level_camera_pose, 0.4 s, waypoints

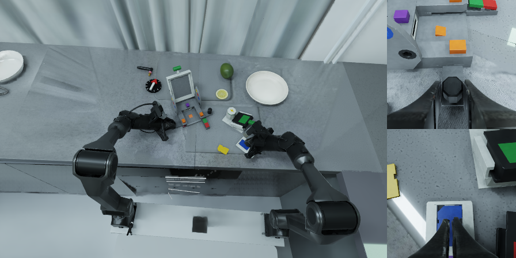R 229 839 382, -41 83 38, 67 0 74, 2. L -84 844 471, 70 64 31, 40 0 -92, 18. Camera 873, 1 88 47, 100 -1 0
R557710346459583538567500574002 L479711368570564531540500408018

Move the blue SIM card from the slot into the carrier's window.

R557714345459583537567501574002 L477711370568565534545500410000
